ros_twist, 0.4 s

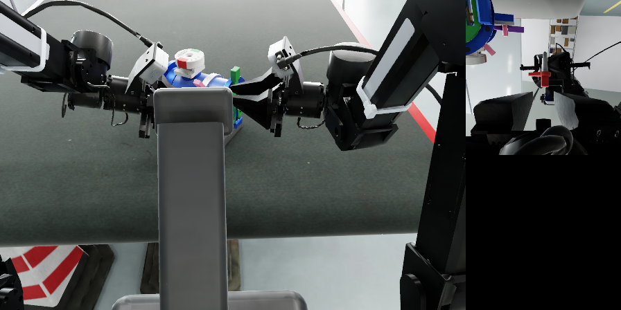R 342 -33 196, 20 98 1, -98 20 -5, 29. L 352 38 169, 8 -96 -26, 98 3 17, 10. Camera -163 -18 507, 75 -2 -66, -3 -100 -1

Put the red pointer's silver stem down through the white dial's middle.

right_twist: {linear: {x: 0.002, y: 0.010, z: -0.001}, angular: {x: 0.03, y: -0.02, z: 0.05}}
right_gripper: {position: 0.029}
left_twist: {linear: {x: 0.000, y: 0.000, z: 0.000}, angular: {x: 0.00, y: 0.00, z: 0.00}}
left_gripper: {position: 0.000}
